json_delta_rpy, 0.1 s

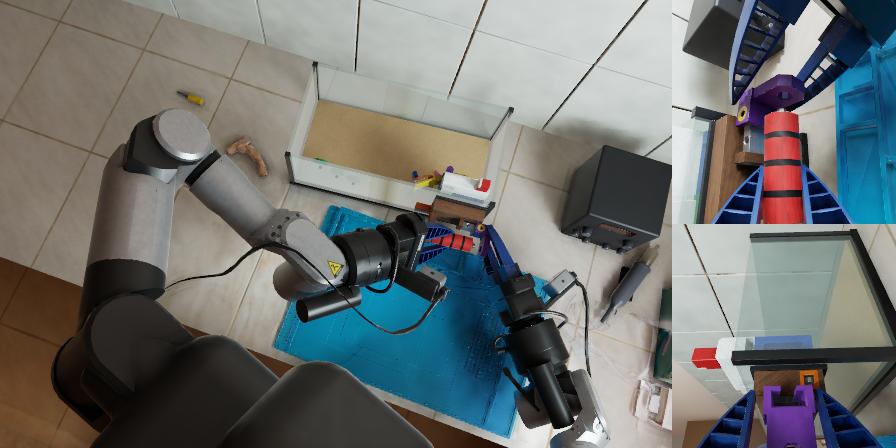R 483 -33 96, 54 84 1, 0 1 -100, 41. L 433 23 96, 75 -45 -49, -64 -29 -71, 24. Camera 127 12 1055, 21 17 -96, 64 -77 0

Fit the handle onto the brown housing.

{"right": {"position": {"x": 2.3, "y": -7.4, "z": 0.0}, "grip": 0.39}, "left": {"grip": 0.00}}
